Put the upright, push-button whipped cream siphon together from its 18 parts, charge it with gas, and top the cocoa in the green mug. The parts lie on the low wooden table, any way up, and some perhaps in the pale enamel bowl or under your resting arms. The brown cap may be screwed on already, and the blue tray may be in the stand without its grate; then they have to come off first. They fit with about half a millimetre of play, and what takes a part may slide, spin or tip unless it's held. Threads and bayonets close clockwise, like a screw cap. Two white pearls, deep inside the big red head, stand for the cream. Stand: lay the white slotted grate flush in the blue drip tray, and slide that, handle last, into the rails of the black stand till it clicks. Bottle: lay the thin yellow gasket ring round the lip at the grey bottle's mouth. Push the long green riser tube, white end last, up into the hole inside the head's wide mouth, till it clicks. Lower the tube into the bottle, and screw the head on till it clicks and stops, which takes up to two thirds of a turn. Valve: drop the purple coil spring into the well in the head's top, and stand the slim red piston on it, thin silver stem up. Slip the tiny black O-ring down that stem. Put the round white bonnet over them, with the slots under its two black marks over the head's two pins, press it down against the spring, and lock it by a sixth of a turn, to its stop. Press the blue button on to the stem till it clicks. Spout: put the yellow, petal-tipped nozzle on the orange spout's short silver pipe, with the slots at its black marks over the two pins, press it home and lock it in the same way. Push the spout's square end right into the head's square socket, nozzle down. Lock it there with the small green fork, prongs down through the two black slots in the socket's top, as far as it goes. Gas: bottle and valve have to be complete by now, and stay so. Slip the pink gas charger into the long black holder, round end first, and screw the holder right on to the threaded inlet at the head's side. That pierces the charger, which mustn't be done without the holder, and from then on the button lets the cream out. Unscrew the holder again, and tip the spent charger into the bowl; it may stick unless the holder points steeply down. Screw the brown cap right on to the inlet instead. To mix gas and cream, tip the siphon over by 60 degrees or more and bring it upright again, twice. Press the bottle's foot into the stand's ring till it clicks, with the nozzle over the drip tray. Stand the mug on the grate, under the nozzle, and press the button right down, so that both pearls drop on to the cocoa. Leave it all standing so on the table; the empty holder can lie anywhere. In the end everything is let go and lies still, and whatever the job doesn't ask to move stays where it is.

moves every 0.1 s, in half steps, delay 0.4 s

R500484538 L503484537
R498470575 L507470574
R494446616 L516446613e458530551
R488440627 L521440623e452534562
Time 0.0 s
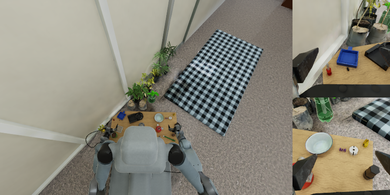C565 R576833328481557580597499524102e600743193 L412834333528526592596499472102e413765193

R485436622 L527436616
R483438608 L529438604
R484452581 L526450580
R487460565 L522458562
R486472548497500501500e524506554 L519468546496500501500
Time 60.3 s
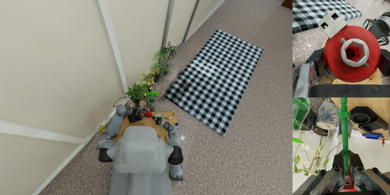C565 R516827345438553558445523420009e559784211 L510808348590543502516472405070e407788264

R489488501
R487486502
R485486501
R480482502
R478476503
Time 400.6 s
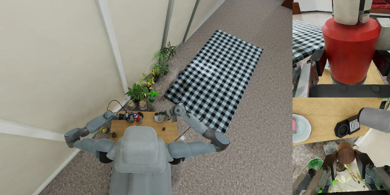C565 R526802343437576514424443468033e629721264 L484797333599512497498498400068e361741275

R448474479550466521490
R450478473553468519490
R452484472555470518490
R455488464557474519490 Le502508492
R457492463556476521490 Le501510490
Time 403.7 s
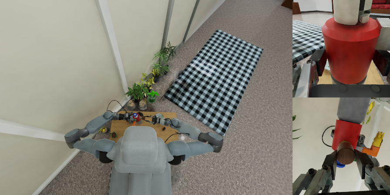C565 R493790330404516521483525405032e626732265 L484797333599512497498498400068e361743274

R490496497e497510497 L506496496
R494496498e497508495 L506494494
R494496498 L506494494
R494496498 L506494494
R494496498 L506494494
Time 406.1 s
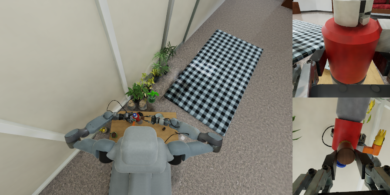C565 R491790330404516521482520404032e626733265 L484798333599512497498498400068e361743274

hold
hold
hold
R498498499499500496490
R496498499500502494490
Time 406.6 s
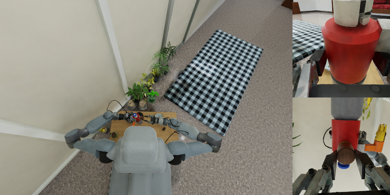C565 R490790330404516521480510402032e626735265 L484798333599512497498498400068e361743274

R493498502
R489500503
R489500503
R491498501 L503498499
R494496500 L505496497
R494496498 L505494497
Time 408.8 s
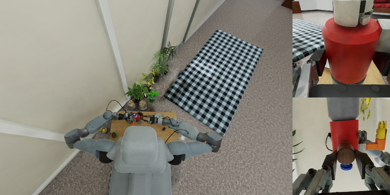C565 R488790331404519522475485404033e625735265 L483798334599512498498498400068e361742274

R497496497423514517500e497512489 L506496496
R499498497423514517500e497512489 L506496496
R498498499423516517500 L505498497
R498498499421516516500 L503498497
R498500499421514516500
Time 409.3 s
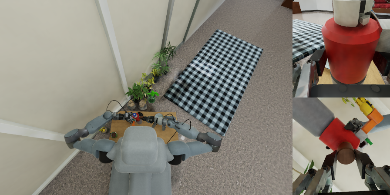C565 R488790330404520521472422444033e625735265 L483798333599512498498498400068e361742274

R500500500423514517500
R499502502423514517500
R499502502422514514500
R499502502422514514500
R502504501424514515500e497506495
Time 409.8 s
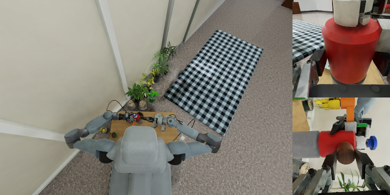C565 R488789330404519520484403516033e625737264 L483798333599512498498498400068e361742274

R502504501421514516500e498508493
R501504503421516516500
R501506503422516514500
R502506501422514514500
R502504501422514514500
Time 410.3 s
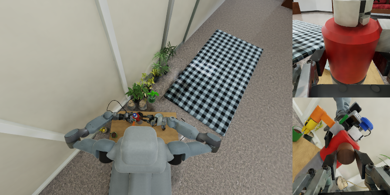C565 R487789330403518519504438579033e625737264 L484798333599512497498498400068e361742274

R502506501421514516500
R500504500421514516500e497512491
R500504500421514516500e497514489
R500502500421516516500
R501502503421516516500
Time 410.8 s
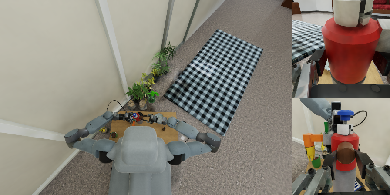C565 R487789331403517519521508597033e625737264 L484797333599511497498498400068e361743274

R501500503420514518500
R501500504420516518500
R501502503455510508500
R499502502489502501500e498508493
R501500503e498508493
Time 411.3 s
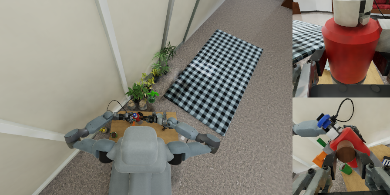C565 R487790330403517520525574562033e624739263 L484797333599511497498498400068e361743274

hold
hold
hold
hold
R501500503500500500514
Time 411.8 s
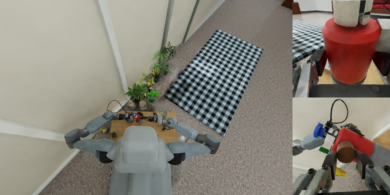C565 R487790330403517520524586546033e624740262 L484797333599512497498498400068e361743274

R501500503500500500514
R500500500500500500511
hold
hold
hold
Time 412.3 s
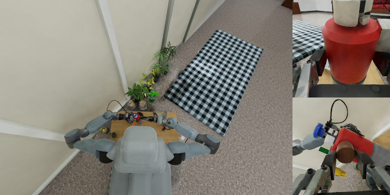C565 R488790331404517520525586545043e624740262 L484797333599512497498498400068e361743274

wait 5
R529496495
R559490488
R563504493515492499540
R549514499528482499540
R534532511537478497538
R523538518542476499519
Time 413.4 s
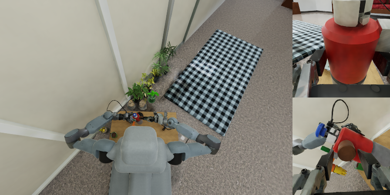C565 R493789329403517520524586546045e624739262 L484797333599512497498498400068e361743274

R515540518544474500508
R517542518543474497500
R517542518543472497500 L506500494501500504490
R515540520543472497500e469546538 L513502487503500509490
R515540520543474497500e467542537 L519498481503500511490
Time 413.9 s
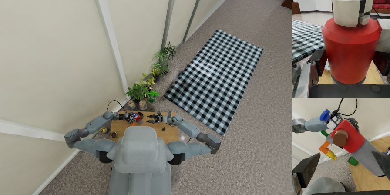C565 R500794329401513503510564576094e623741264 L484797333599512497498498400068e361742274

R514536521544474500500 L520496479501502511490
R517538520544472500500 L520496477501502511490
R514536521544474500500 L520498479503500511490
R513534519539478498500 L518498478503502511490
R512530514534478499500 L518496477503502511490
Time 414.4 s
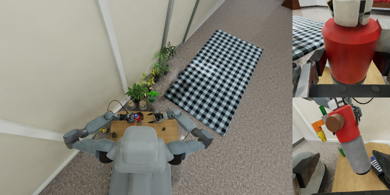C565 R503804331403517482487530595094e616750274 L486798331598519498498499400068e360740273

R507518511520488498500 L511496487502500507490e499500491
R504508508e500492513 L505496491e501506492
R502502501e504490508
L503500497
L503500497
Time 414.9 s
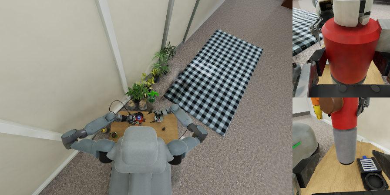C565 R505811334408525470468499595094e610754282 L490798327596529499498501400068e358738272

L503500497
hold
hold
hold
hold
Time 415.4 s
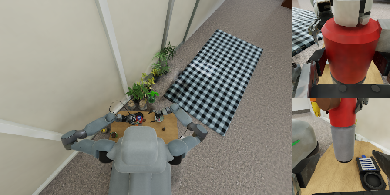C565 R505812334408525470469499595094e610753283 L490798327596529499498501400068e358738271

L500500500523500499490
L500500500549500499490
L498496499564500498490
L499496497570500498490
L501494498573500496490
L501494498573500496490
L500494500573500496490
L500494500573500496490e506526468
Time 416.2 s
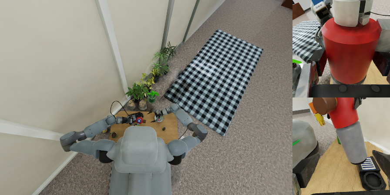C565 R505812334408525470469499595094e610753283 L490798327596527510497544410068e357737267

L499494502565498494490e509532471
L496498507559496494490
L496500507547498497490
L496498507537498497490
L496496507520498498490
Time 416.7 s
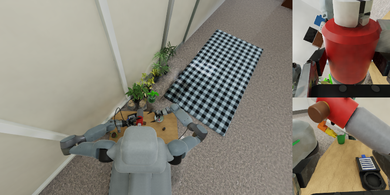C565 R505812334408525470469499595094e610753283 L491797326597513522497590457068e358740262

L498496508507498498490
L498496506
L498494506
L498494506
L498494506
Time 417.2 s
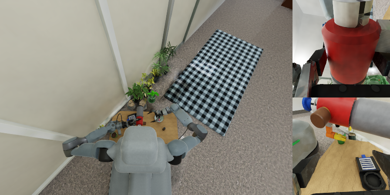C565 R505812334408525470469499595094e610753283 L491798326597506525498598482068e359744259

L499498504
L499498502
L499496502
L499496502
L499496502
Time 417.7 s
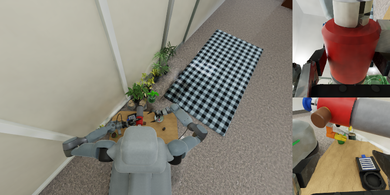C565 R505812334408525470469499595094e610753283 L491798327597506525498599483068e359744259

L499496502
L499496502
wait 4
L498500499475500500490
L498502499451500501490
L501498496436502502490
L504494493428502502490
L505492491426502501490
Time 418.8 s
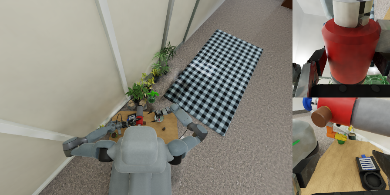C565 R505812334408525470469499595094e610753283 L490798327596507526500597476068e359743260

L505492491427504499490
L504494493429504500490
L501496496428504502490
L499498497434502502490
L501496498443502500490
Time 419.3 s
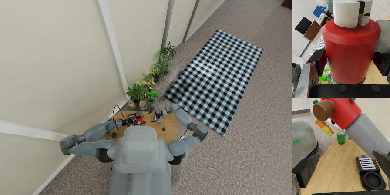C565 R505812334408525470469499595094e610753283 L490798327596523517499561421068e357738264

L501498496454502500490e510520509
L501498496463502498490e510522508
L500496500480502498490
L498496499494502498490
L498494499
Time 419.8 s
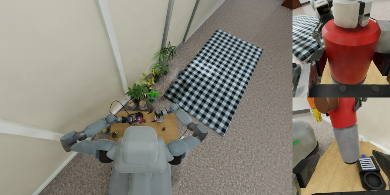C565 R505812334408525470469499595094e610753283 L490799326596529501499509400068e358739269

L501494496
L501494496524502497490
L499494496549502497490
L499492489564504498490
L502492488570504498490
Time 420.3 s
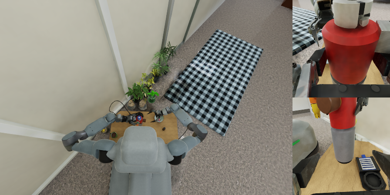C565 R505812334408525470469499595094e610753283 L490799327596529499499501400068e359740268

L504490489573504496490
L504490489573504496490
L504492489571502496490e506520464
L503494490571502496490e508530463
L502496494563502495490
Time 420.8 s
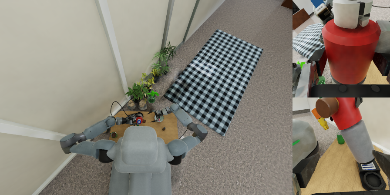C565 R505812334408525470469499595094e610753283 L490799328596525515498557418068e358739264

L498500499556500497490
L497502501547498499490
L498502499537498497490
L497502501517500499490
L499504504
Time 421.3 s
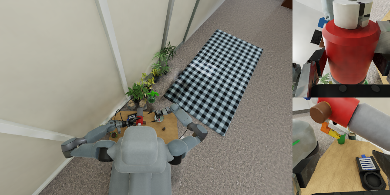C565 R505812334408525470469499595094e610753283 L491797327596510524498595468068e359744257

hold
hold
L499500502474500502490
L499500502449502502490
L501494496436506504490
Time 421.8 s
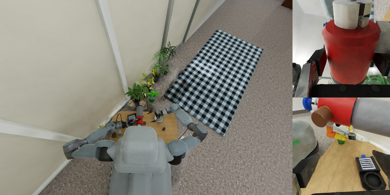C565 R505812334408525470469499595094e610753283 L490797326596506526499599483068e360746256

L504492493427506504490
L505494491423508504490
L505494491423508504490
L502494494425508505490
L497498497425508505490
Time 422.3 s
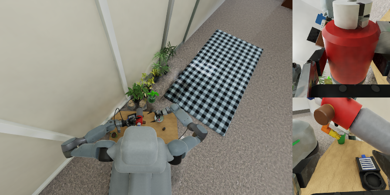C565 R505812334408525470469499595094e610753283 L490799328596519520497580440068e359743260

L499500497427510505490
L501498498431514505490
L498498499458532505490
L497500503485546501490
L496498511496542499490e556548573
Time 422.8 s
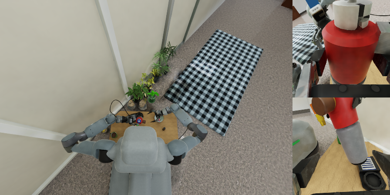C565 R505812334408525470469499595094e610753283 L491798326596529496490520403068e361743270

L496498511498534499490
L494500504499518502490
L496500505
L495502496
L496502494
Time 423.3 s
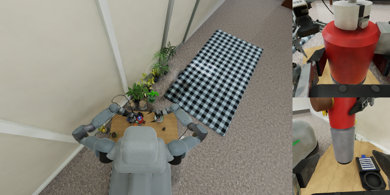C565 R505812334408525470469499595094e610753283 L491798325587528460458501409068e370752284

L495500496
L495500496
L495500496
L497500497
L497500497
L497500497
L497498497
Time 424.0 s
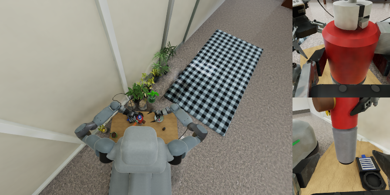C565 R505812334408525470469499595094e610753283 L491798326586529459457501410068e373754287

L497498497
hold
hold
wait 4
R473510493
R446520486499498502500
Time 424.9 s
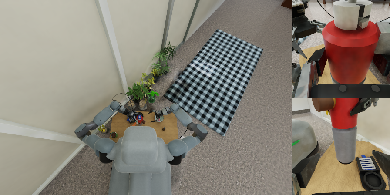C565 R505812334408525470469499595094e610754284 L490798325586529458456501410068e373754287

R454514481
R456514481499498504500
R448520485
R440518476e483512513
R449514477e488508511
R458512482
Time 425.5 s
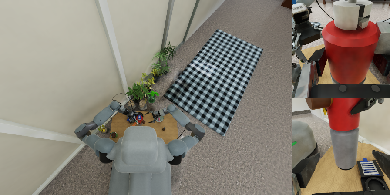C565 R497814333408524470469499595094e607757285 L490798325586529458456501410068e372754287

R463508486
R471508486
R482506490
R484506491
R485506493
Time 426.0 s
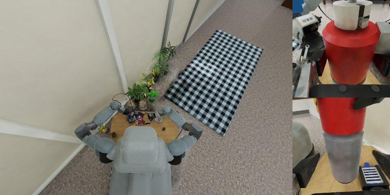C565 R485818328408524470468499595094e604759287 L490798325586529458456501410068e372754287

R482504492
R484506492
R484506491
R484506491
R488504492
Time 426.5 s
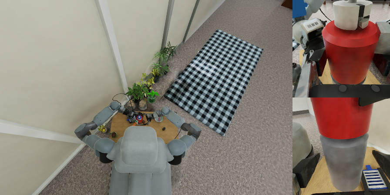C565 R481819327408524470468499595094e602761287 L490798325586529458456501410068e372754287

R494502494502500501460
R497502497502500501460
R499502497500500500460
R500502500500500500460
R500500500500500500460
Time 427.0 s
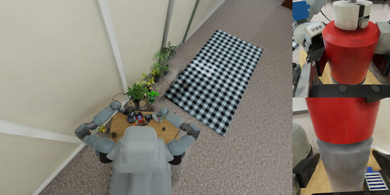C565 R478819326408524470469498595085e601762287 L490798325586529458456501410068e372754287

R500500500500500500460
hold
hold
hold
hold
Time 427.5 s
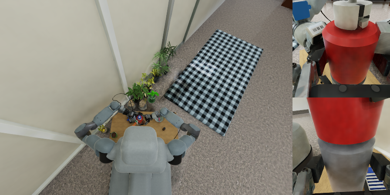C565 R478820326408524470468498595070e601762287 L490798325586529458456501410068e372754287

L501500498500500500521
L501500498500500500521
L500502500500500500519
L497504497500502500507
L497504497
L499504497
L501504498
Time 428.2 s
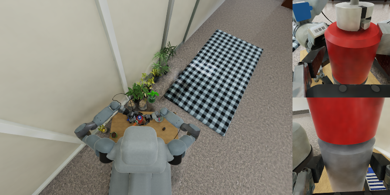C565 R478820325408523469468498595070e601762287 L491797326586528459456501410086e372754287

L501504498
L501504498
L501504498
L501504498
L499504497
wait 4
R520500490 L484502505
R542500480 L468502515
R556498472 L444518522499484504500
R550490470 L428536521499470510500
R533484515499514504490 L413558503495458515500e429430420
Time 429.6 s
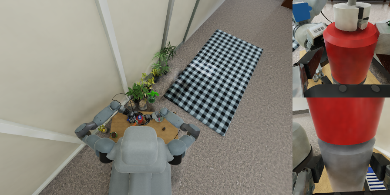C565 R479820326408524470469498595070e603761286 L490797325586528457455501411087e371752286

R522484560499528502490 L414564493495450515500e431416410
R505490586501536503490 L409572483494448517500
R493498586501534503490e496516480 L412570480493448515500
R473520575499530502490e476536490 L425574486493448515500
R459536573501526503490 L437584488492448516500
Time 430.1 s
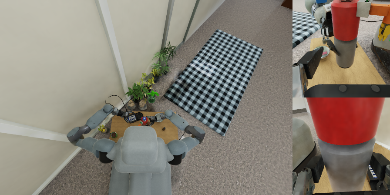C565 R492822328406526480479500598070e608759280 L473805331593534483483498402087e362742275

R448548561501522503490 L473596498492450516500
R446552556501520503490 L502606507493450515500
R445554553499520502490 L533606515494454511500
R443554551499518502490 L543606516494458513500
R454554538501514503490 L545600523496460511500e543608478
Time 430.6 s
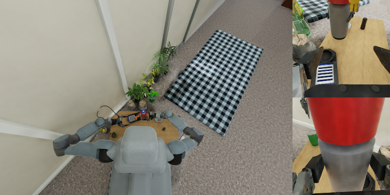C565 R486830348404526506506499600070e603764279 L456824332585546526532496405087e355730261

R466552527501510503490 L543596523496460511500e554612471
R482530511 L529582520497466510500
R491504503 L520564515498474508500
R492488499 L503538509498486506500
R492486499 L499518497
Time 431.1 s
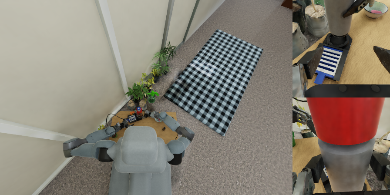C565 R475845360406526521521499598070e591773282 L466849339563555555567498425087e361747258

R492486499 L490510499
R490486499 L490508497
R490486499 L492506498
R490486499 L492506498
R490486499 L492506498
